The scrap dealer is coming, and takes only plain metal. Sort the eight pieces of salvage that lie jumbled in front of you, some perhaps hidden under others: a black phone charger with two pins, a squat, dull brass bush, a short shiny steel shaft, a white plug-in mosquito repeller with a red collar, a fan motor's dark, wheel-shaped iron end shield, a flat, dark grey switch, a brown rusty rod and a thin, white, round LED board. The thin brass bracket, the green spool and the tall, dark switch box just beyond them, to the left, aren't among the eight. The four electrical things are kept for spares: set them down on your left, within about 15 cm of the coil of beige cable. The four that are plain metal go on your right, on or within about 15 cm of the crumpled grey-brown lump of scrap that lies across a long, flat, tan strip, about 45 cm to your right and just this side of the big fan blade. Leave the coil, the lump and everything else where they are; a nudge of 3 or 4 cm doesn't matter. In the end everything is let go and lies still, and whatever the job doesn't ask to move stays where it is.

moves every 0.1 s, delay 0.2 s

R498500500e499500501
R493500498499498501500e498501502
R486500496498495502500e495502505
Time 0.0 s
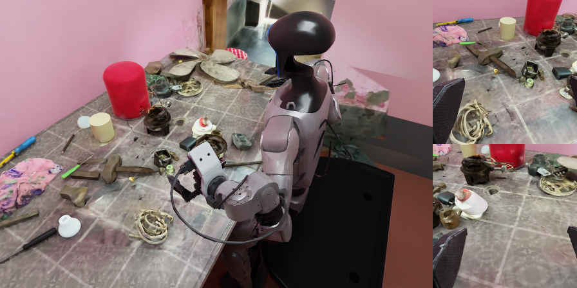C544 R544648487405531509510503599083e594656445 L478628362436524573575497566082e531649335

R478500493498492503500e492503508
R471500489497490504500e490504511
R464500485496488504500e487504512
R459499480495485503500e484504515
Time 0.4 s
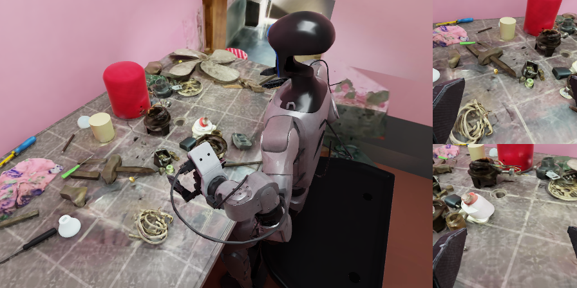C544 R537649485404528501503506600083e591657448 L478628362436524573575497566082e531649335

R455497474495483503500e482503518
R453497468496481502500e480503518
R452497461496479501500e478502518
R453497455498477500500e475501519
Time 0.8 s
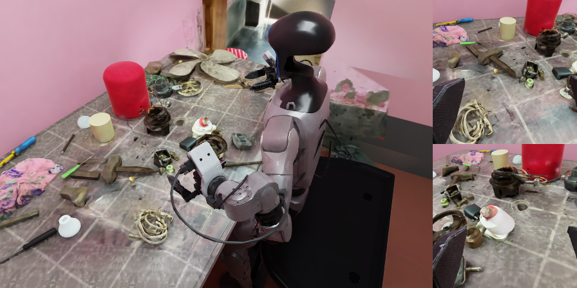C544 R523648479404524483485512598083e585658453 L478628362436524573575497566082e531649335

R456498450499476498500e474499519
R460499446501476497500e472497519
R466501443503476495500e472495519
R472504441505476494500e471494517
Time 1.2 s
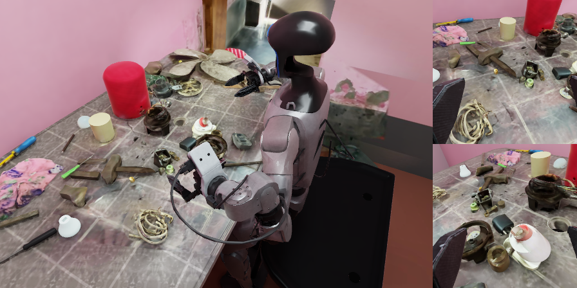C544 R507647464413525458460513591083e577658460 L478628362436524573575497566082e531649335

R479507441507476492500e471492517
R486511443509477491500e471490516
R493515446512478490500e472488515
R499519452515479490500e473487513
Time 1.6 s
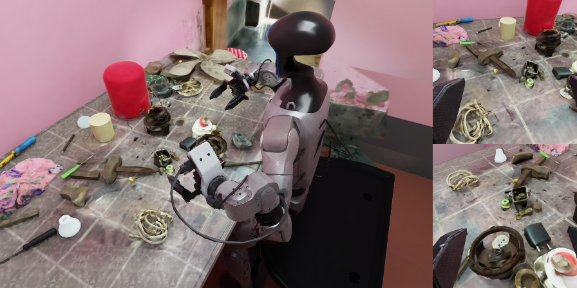C544 R499649447427534441441512580083e568656465 L478628362436524573575497566082e531649335

R503522458517481491500e474486512
R507525466518483491500e476485511
R509526474519485491500e478485510
R511526481519486492500e479484508
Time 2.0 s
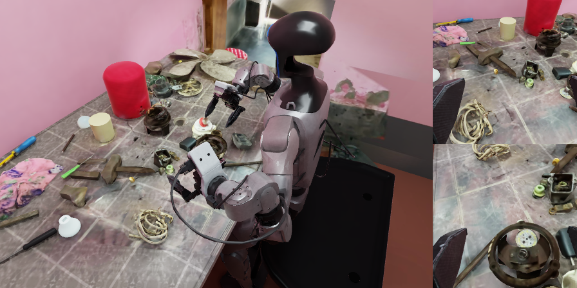C544 R499658430450556434423507563083e558651471 L478628362436524573575497566082e531649335

R512526489519488493500e482485507
R512524495519490494500e484485506
R510521499518492496500e485485505
R509517503517493497500e486486505
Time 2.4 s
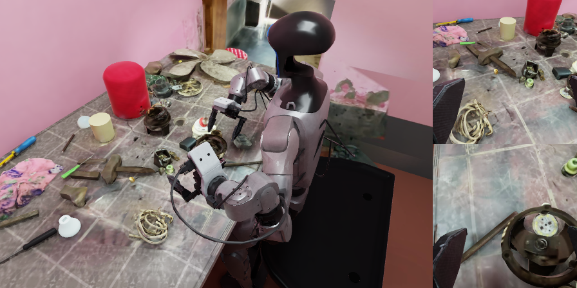C544 R504668426467574442415503552083e552646473 L478628362436524573575497566082e531649335

R508514505515494497500e489488504
R505510506512495498500e490490503
R502507506509497500500e493492502
R499503505506498501500e495494502
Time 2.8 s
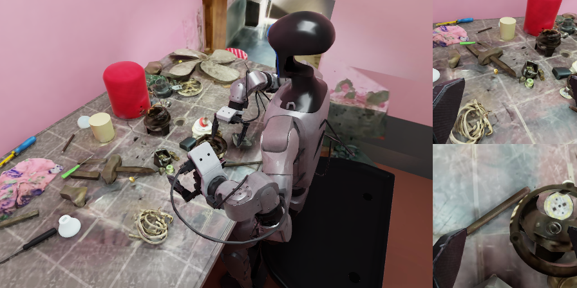C544 R508674427476585454411499545083e549642475 L478628362436524573575497566082e531649335

R496498502503499502500e496496501
R495496501
R495495501
R494495501501500503500
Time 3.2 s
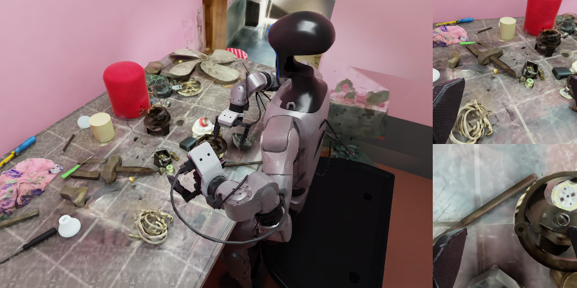C544 R509676428478588457410499544083e548641475 L478628362436524573575497566082e531649335

R494494500501500503500
R495495500
R497497500
R498498500
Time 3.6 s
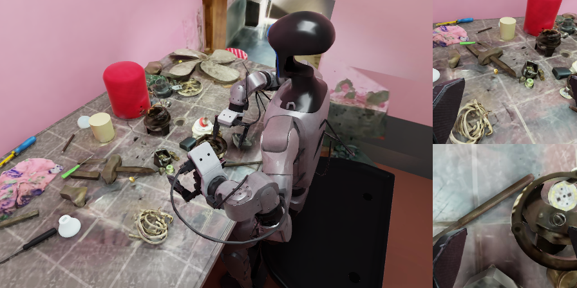C544 R508676428477588458410497544083e547640475 L478628362436524573575497566082e531649335

R499498500
hold
hold
hold
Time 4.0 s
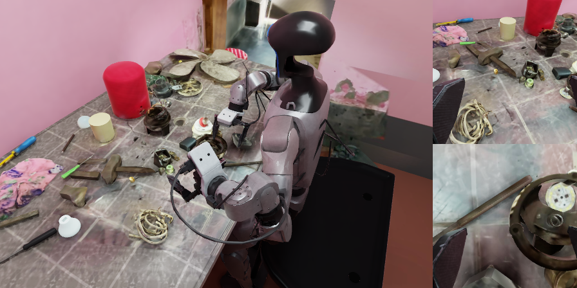C544 R508675428476587458410496544083e547640475 L478628362436524573575497566082e531649335

hold
R499506498500500500460
R498512497500500500460
R498517495499500499467
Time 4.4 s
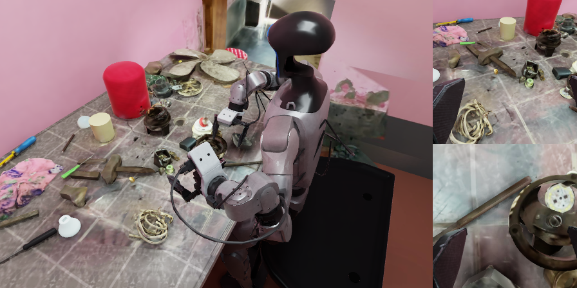C544 R508675428475587458410496544070e547641475 L478628362436524573575497566082e531649335

R497519496500500499486
R498513496500500499495
R499514497
R499516498
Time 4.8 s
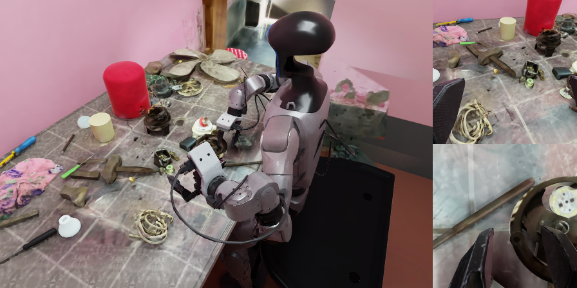C544 R507680426476587457410496543037e548642474 L478628362436524573575497566082e531649335

R499516498
R499513498
R499512498
R500509498500500500463
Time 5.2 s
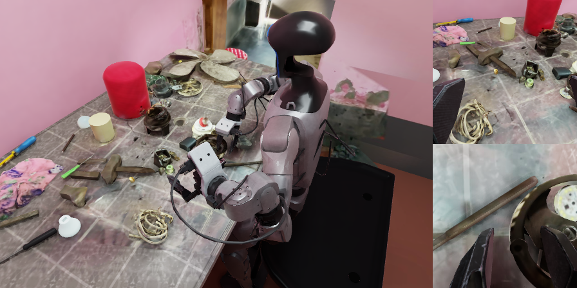C544 R506684425476587457410497543037e548643473 L478628362436524573575497566082e531649335

R501506499500500500463
R501503499500500500477
R503503499500500499483
R503503499500500499483
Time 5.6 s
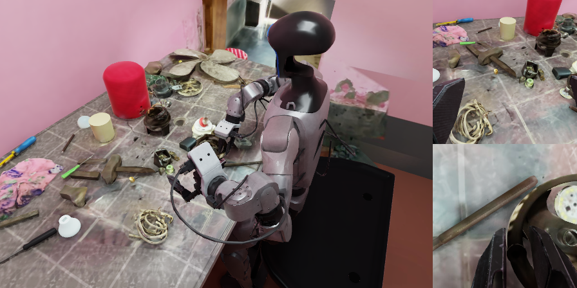C544 R505685425475587458410496544017e548644473 L478628362436524573575497566082e531649335

R503503499500500499483
R503498499
R503492499
R503481499
R500470499
R503458506496499503490
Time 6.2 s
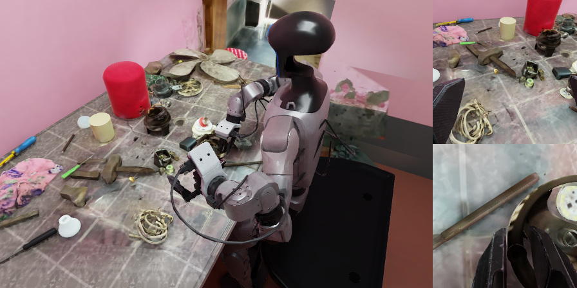C544 R507684426477588459410498544017e548643474 L478628362436524573575497566082e531649335

R508451514493499504490
R514448523490499506490e532470528
R516447525487498508490e545469527
R518449523486498508490
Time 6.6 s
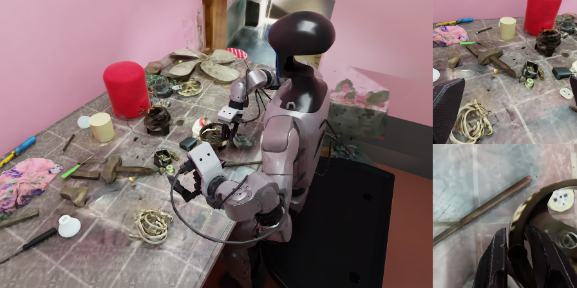C544 R509672430475586455411498545016e550638477 L478628362436524573575497566082e531649335

R514447518485496510490
R508455516489497510490
R504464514492498509490
R499477507495499507490
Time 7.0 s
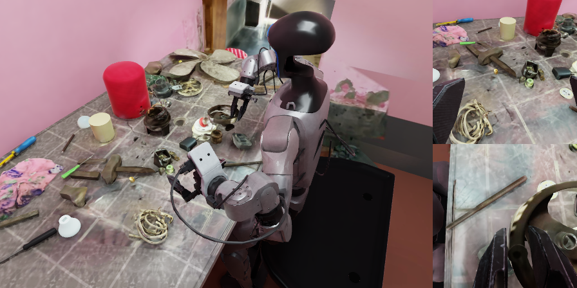C544 R516656439471577444411499545016e566630483 L478628362436524573575497566082e531649335

R498487505498500504490e506492501
R498494502e502494501
R498497502
R497498501
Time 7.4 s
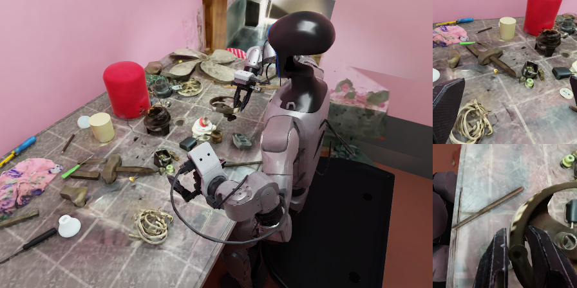C544 R517650441468573439410496543016e572627484 L478628362436524573575497566082e531649335

R498498501
R498498501
hold
hold
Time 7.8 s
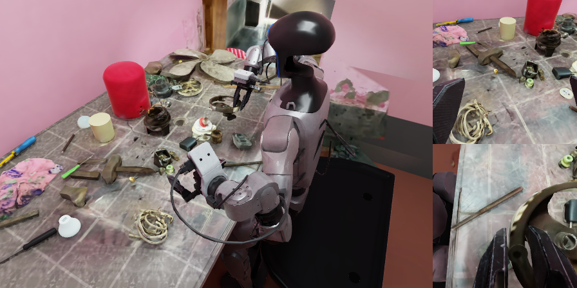C544 R517649441468572439410496543016e572626484 L478628362436524573575497566082e531649335

hold
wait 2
R497500505500503501490e501501500
R488500520499513501490e505503499
R478502543498527502490e510507497
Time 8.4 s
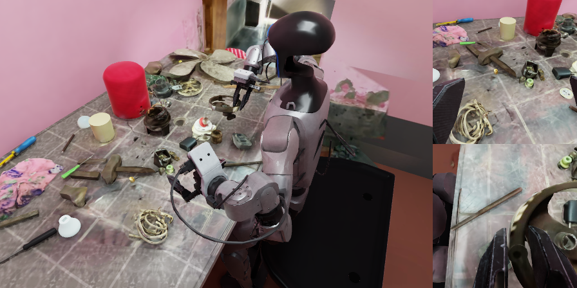C544 R517649441467572439410496544016e573627483 L478628362436524573575497566082e531649335

R473505571497541502490e516511494
R480510598497553502490e521513492
R498516621499562499490e526513490
R527522634500568496490e529511487
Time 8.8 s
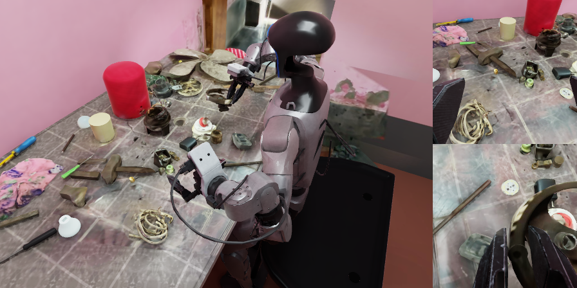C544 R509652461444569454435498576016e578629482 L478628362436524573575497566082e531649335

R558527636502570492490e530508486
R587529623502568489490e530504485
R605526602502562487490e527501485
R608520576502554486490e524499486
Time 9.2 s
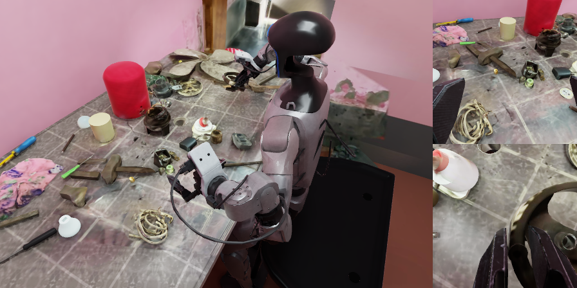C544 R524663506436576507513502599016e587632477 L478628362436524573575497566082e531649335

R595513551502542488490e518497489
R566505529502527491490e512497493
R534500513502513495490e506498496
R513497506502504497490
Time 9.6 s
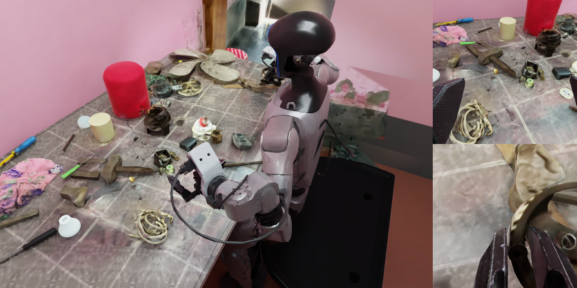C544 R556671526459584536563497578016e594633473 L478628362436524573575497566082e531649335

R506498502
R505499502
R504498501
R504498501
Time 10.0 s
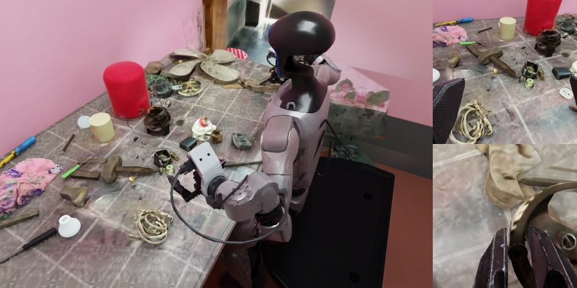C544 R558671528461584538565496576016e595633472 L478628362436524573575497566082e531649335

R503498501
R501498501
R500498501
R500505500
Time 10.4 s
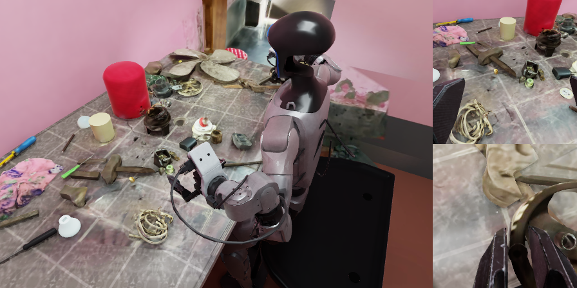C544 R559671528463584539565494575016e595633472 L478628362436524573575497566082e531649335

R500511500
R500517500
R500520500
R501516500
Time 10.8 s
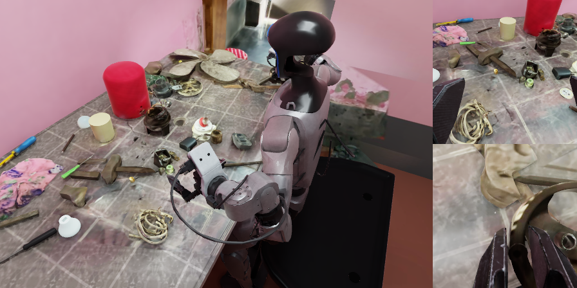C544 R559673528463584539565494576016e595633472 L478628362436524573575497566082e531649335

R500515500
R500517499
R500520499
R500515499
